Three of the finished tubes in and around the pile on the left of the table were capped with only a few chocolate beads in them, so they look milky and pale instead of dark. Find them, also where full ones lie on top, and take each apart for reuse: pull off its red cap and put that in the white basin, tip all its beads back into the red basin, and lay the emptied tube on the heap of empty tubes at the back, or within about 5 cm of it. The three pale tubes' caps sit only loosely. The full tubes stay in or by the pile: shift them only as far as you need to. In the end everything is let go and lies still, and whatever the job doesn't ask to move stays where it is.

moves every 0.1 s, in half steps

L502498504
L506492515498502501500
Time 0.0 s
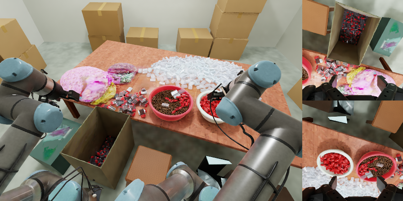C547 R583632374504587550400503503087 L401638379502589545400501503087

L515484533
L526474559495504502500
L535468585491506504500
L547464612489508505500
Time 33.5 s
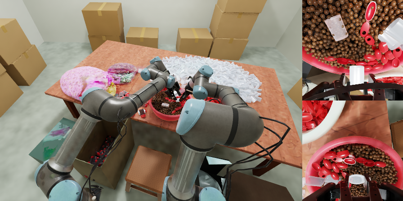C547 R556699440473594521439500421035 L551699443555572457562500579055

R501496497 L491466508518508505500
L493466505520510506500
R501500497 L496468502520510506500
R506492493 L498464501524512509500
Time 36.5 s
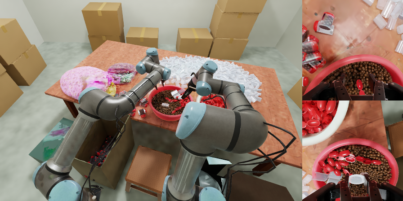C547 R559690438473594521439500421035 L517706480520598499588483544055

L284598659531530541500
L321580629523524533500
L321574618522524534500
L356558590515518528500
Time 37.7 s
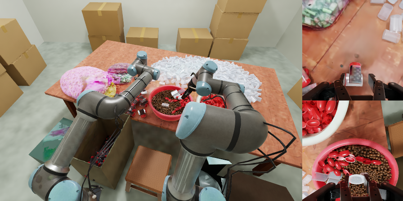C547 R559691438473594521439500421035 L484720502499599513596498528055

L500502500
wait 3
R503500507
R510498528502504499490
R523492562504512498490
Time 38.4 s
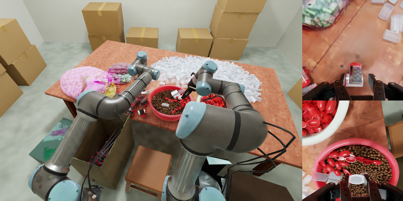C547 R559691439473594522438500421035 L484720502499599512596498528055

R539486603505520498490
R556484646509528496490
R568482684511536495490
R580484716515544495490
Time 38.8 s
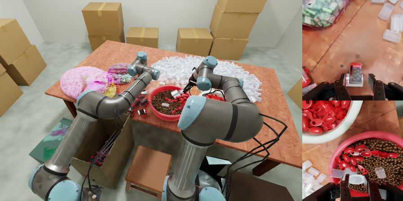C547 R565689454477593527430503428035 L484720502499599512596498528055

R589488743518550496490
R569494692516540497490
R572498704517544499490
R576506711521548502490
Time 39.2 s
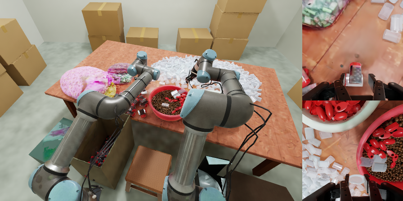C547 R575688480484591537418509443035 L484720502499599512596498528055

R582512735526554504490
R586522749529560507490
R565518692524548505490
R563526687526548508490
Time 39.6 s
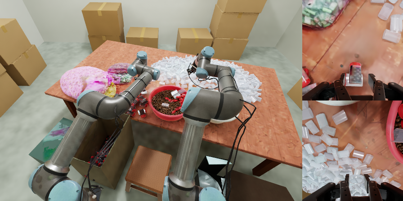C547 R585690508492587549408512464035 L484720502499599512596498528055

R559532677528548509490
R559538679532552512490
R558544676533554516490
R552548658534552518490
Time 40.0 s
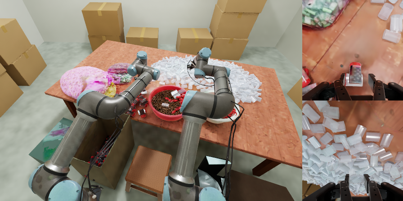C547 R592695529500580560402511486035 L484720502499599512596498528055

R545548637532548519490
R537546613531542517490
R529542590527536517490
R521534567524528514490
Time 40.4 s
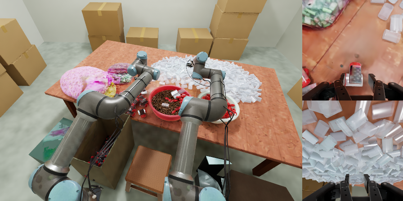C547 R597700544506572569400504505035 L484720502499599512596498528055

R514524546517520510490
R508516527511512506490
R503508516506508504490
R501504508
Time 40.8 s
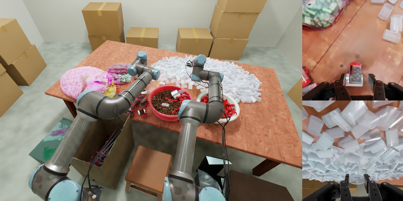C547 R598703548509568573401500512035 L484720502499599512596498528055

R500502504
hold
hold
hold
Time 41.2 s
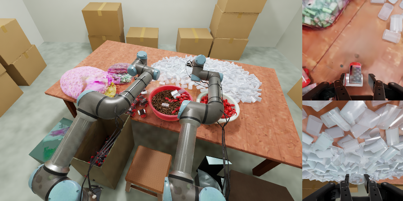C547 R598703549509568573401500513035 L484720502499599512596498528055

hold
R500526500
R500574500
R500598500
R499588498
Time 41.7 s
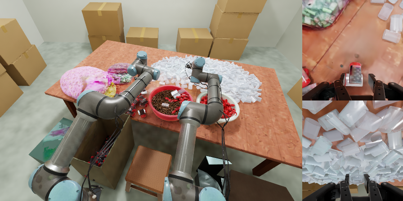C547 R598709549509568573401500513035 L484720502499599512596498528055

R499564498
R499538498
R499520498
R500510500
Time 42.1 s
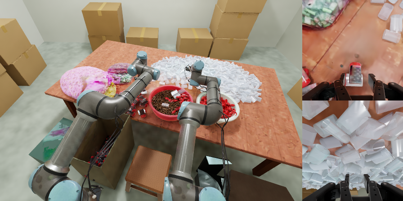C547 R598715549509568573401500513035 L484720502499599512596498528055

R500506500
hold
hold
hold
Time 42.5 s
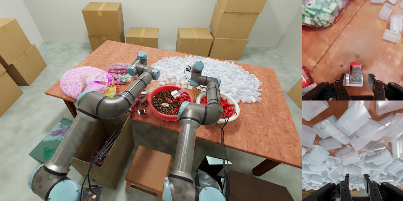C547 R598716549509568573401500513035 L484720502499599512596498528055

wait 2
R499508503
R496518506
R495530509
R495538509
R496540506
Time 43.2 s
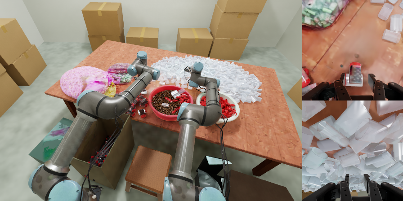C547 R597719549509568573401500512035 L484720502499599512596498528055

R497538503
R498532501
R498526501
R498518501500500500514
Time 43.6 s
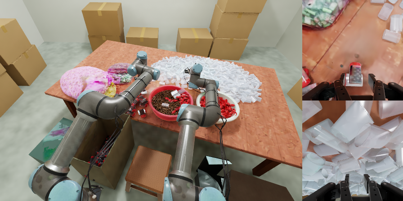C547 R597722550509568573401500512035 L484720502499599512596498528055

R498514501500500500510
R500510500500500500510
R500504500500500500510
R500502500500500500507
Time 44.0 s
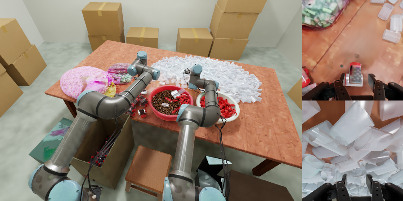C547 R597724550509568573401500512046 L484720502499599512596498528055

hold
R500498500
R499494498
R500486496
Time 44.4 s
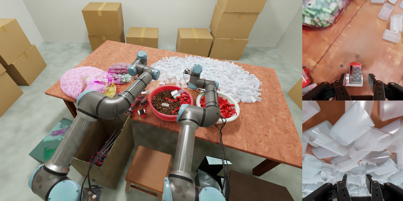C547 R597724550509568573401500512045 L484720502499599512596498528055

R499478494
R499466494
R499456492
R499456492502500499510
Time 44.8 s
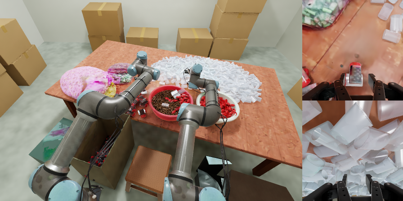C547 R597722549509568573401500512045 L484720502499599512596498528055

R500454491502500499510
R500452489502500499510
R500452489500500500510
R500460491
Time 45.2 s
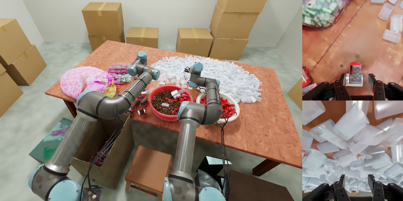C547 R597718548509568573401500512054 L484720502499599512596498528055

R502470495
R501480497
R502486499
R502488499
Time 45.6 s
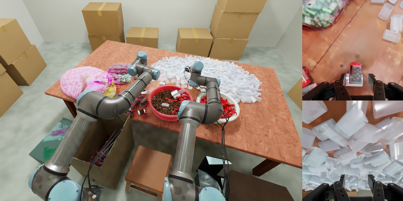C547 R597716547509568573401500512054 L484720502499599512596498528055

R502488499
R502488499
R502492499
hold
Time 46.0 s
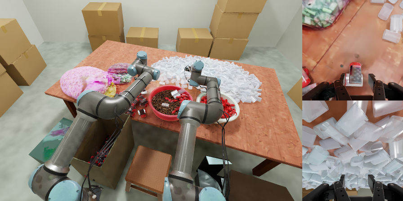C547 R597714547509568573401500512054 L484720502499599512596498528055

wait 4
L498512501
L499522503498502501500
L498534505
L498544505496502502500
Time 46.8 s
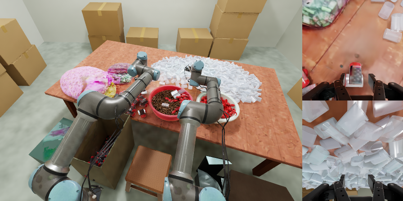C547 R597714547509568573401500512054 L484722502499599512596498528055

L497548508495502502500
L497548508
L496550506495502502500
L496552506
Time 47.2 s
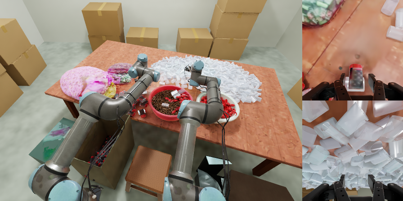C547 R597714547509568573401500512054 L484727503498599510596499527055

L496552506496502500500
L495540504
L497536503
L497534503
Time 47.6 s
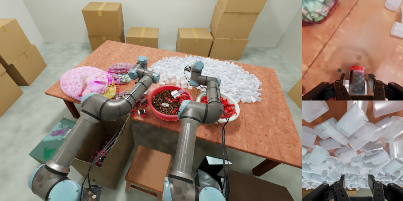C547 R597714547509568573401500512054 L483732504498600509596500526055

L498530505
L497526503
L499522503498500501461
L499516503498500501461
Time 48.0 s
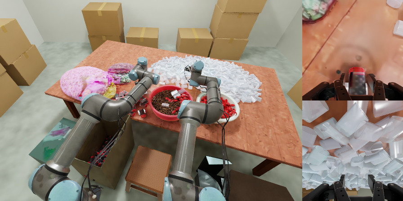C547 R597714547509568573401500512054 L483735504498600508596500526055

L498512501500500500461
L498506501
L498504501500500500477
L498504501500500500482
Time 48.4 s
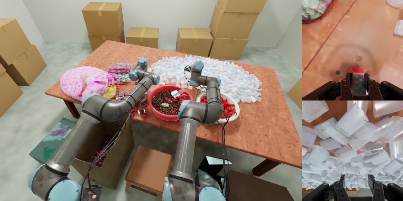C547 R597714547509568573401500512054 L484736504498600508596500526034

L497500499500500500482
L497498499500500500482
L497490499
L497482499
L495474502
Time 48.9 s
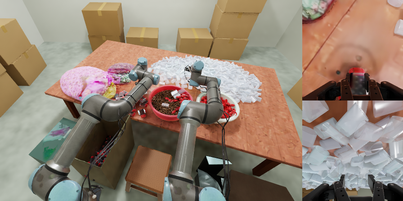C547 R597714547509568573401500512054 L483736504498600508596500526034

L493464505500496500490
L492466508502482499490
L492474508501466497490
L492484506501454497490
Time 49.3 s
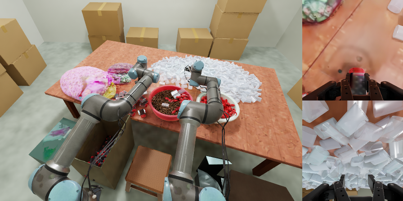C547 R597714547509568573401500512054 L483731505498600508595499532034

L492492506500446496490
L491498504500442496490
L489500505500440496490
L490500507502438495490
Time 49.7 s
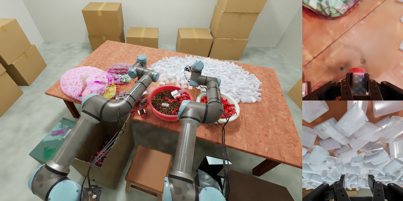C547 R597714547509568573401500512054 L482731505498600508585498553034

L490502507502438495490
L490502507502438495490
L490502507502438495490
L488502507500438496490
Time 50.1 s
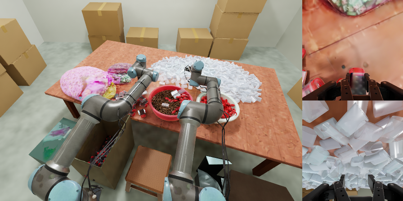C547 R597714547509568573401500512054 L481730506498600509568495573034

L488502507500438496490
L488502507500438496490
L488502507500438496490
L488504507502440495490
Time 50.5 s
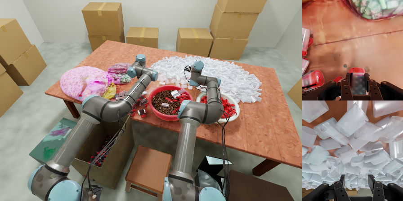C547 R597714547509568573401500512054 L480730507498600508547494588034

L488504507502440495490
L488504507502440495490
L490504507502438495490
L490504507502438495490
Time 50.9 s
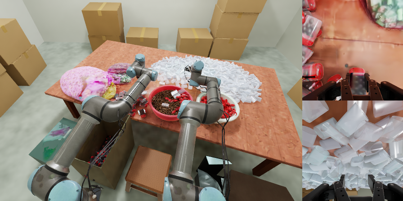C547 R597714547509568573401500512054 L479731508498600509523492597034

L490504507502438495490
L490504507500438496490
L492504506500438496490
L492506506500438496490
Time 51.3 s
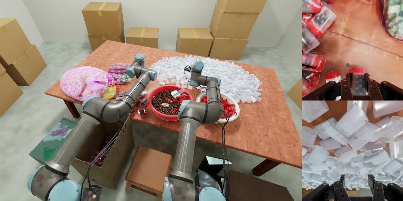C547 R597714547509568573401500512054 L478731508497600508497491600034

L493506503502438495490
L491516504500454496490
L489526505501468497490
L490520507501482497490
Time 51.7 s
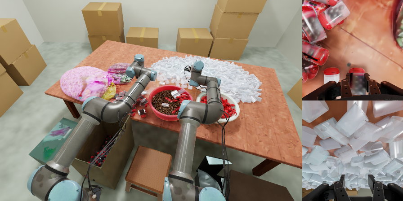C547 R597714547509568573401500512054 L477732509497600508477491597034

L493526505499492498490
L495528502
L496526502500498500514
L498520501500498500513
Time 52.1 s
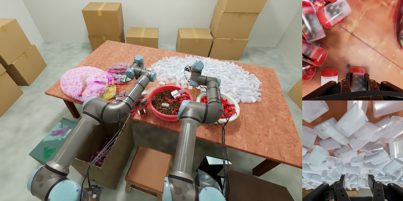C547 R597714547509568573401500512054 L476735509498600508475492596034

L498516501500498500513
L498508501500500500513
L498500501502500499505
L498494501
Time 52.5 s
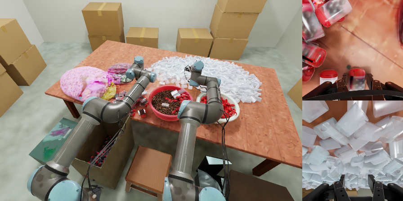C547 R597714547509568573401500512054 L476737509498600508474492596047

L498484501
L499468503
L500464500504500498509
L500460500504500500509
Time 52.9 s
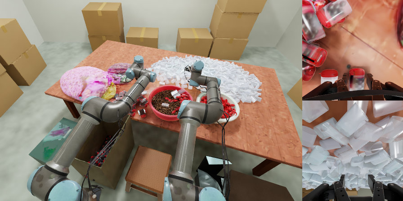C547 R597714547509568573401500512054 L476734509498600509474491596047

L500454500506500499509
L500452500506500499508
L502448499508500499500
L502458499505500498500
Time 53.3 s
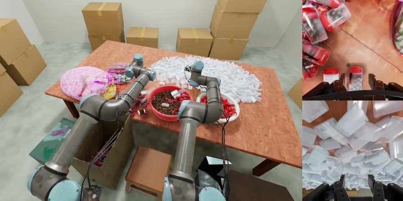C547 R597714547509568573401500512054 L476729509498599511474489596055

L502468499
L503480501
L503486501
L503492501
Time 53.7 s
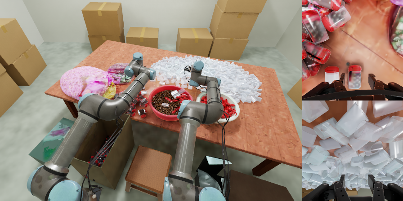C547 R597714547509568573401500512054 L476727509499599512474488596055

L501494502
L501496502
hold
hold
